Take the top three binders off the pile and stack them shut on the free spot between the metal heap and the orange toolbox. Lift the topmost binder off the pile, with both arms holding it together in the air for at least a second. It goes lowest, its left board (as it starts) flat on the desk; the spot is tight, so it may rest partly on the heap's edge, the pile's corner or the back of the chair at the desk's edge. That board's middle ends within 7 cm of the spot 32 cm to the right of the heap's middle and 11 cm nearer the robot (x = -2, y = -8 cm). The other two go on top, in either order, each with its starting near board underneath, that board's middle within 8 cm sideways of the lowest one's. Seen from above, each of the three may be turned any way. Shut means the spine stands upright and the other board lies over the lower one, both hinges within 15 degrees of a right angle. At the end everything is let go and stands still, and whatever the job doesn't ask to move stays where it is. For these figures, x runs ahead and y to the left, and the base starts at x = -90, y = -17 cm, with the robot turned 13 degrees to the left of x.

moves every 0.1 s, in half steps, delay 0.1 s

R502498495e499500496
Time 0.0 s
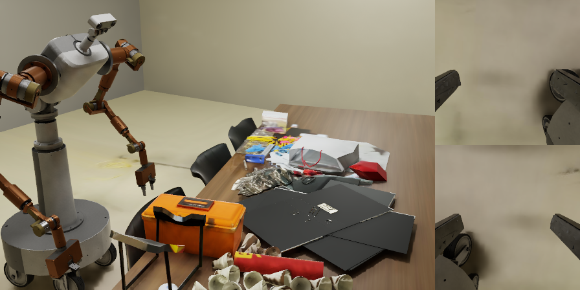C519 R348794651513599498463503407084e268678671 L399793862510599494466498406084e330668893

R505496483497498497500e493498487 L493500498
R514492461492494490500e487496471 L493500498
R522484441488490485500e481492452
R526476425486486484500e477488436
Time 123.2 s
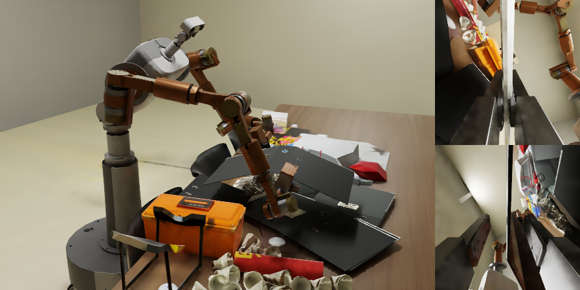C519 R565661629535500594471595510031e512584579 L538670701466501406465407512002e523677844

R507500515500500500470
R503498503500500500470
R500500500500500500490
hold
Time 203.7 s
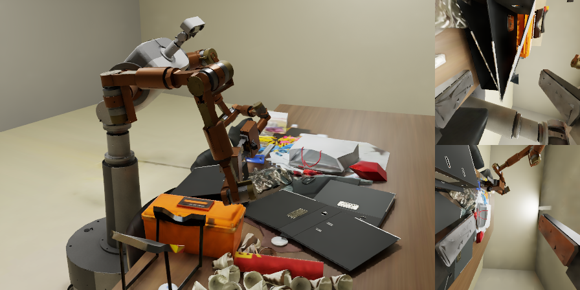C519 R518643618517500599492400501060e490560553 L524682728451535420481406471060e524669862

hold
hold
hold
hold
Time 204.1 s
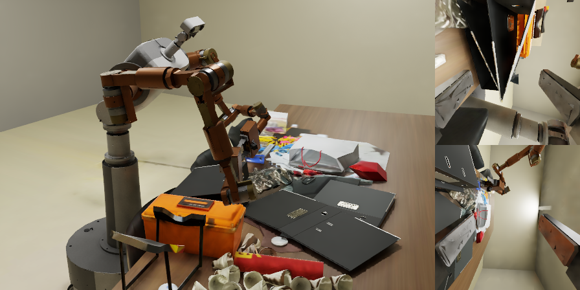C519 R518643618517500599492400501060e490560553 L524682728451535420481406471060e524669862

hold
hold
hold
hold
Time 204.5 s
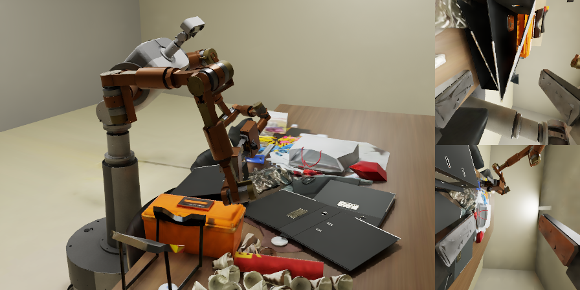C519 R518643618517500599492400501060e490560553 L524682728451535420481406471060e524669862

done
